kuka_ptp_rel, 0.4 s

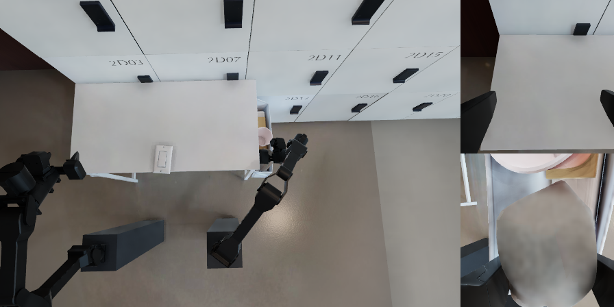R joints -37 160 116 -60 -23 -40, 380 -458 -142, 6 45 -89, 1 -89 -45, 51. L joints 0 69 73 -44 1 -1, 348 246 283, 76 -2 -65, 0 -100 2, 86. Camera 200 -286 1119, 17 0 -99, -3 -100 -1

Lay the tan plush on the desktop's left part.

R: PTP_REL {A1 -1.26, A2 -0.41, A3 3.66, A4 -4.64, A5 0.32, A6 -1.38}
R: GRIP(44.9)
